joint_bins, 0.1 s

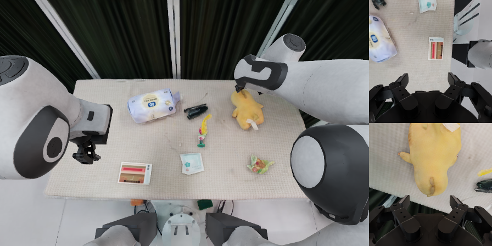R joints -4 25 -1 -114 12 149 97, 650 -294 121, 19 8 -98, -40 92 0, 85. L joints 0 -41 0 -154 0 112 45, 324 249 302, -2 0 -100, -100 1 2, 85. Camera 170 -2 831, 39 -1 -92, 1 -100 1

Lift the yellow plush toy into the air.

128 133 130 130 129 131 124 255 128 128 128 128 128 128 128 255
